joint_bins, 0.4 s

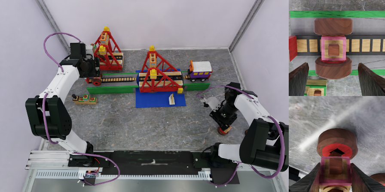R joints -13 78 44 -59 1 -55, 158 -373 52, -5 1 -100, 67 -74 -4, 31. L joints 1 96 78 -33 0 -1, 424 311 149, 62 1 -79, 2 -100 1, 55. Camera -110 4 850, 49 3 -87, 1 -100 -3

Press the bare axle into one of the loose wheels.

128 128 128 129 129 129 51 128 128 128 128 128 128 163
